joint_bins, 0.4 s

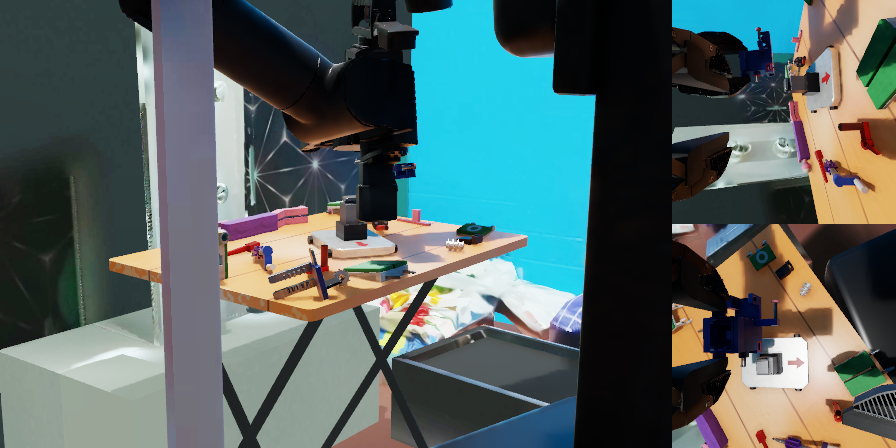R joints -82 -30 101 -112 20 16 82, 373 -41 163, 6 -9 -99, 34 94 -7, 53. L joints -40 64 -118 -127 -154 24 -67, 280 106 182, 89 -37 -26, 39 92 3, 50. Camera -696 858 311, 78 -60 -20, -61 -79 0

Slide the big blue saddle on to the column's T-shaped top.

132 125 144 107 159 152 124 38 128 128 128 127 128 127 128 157
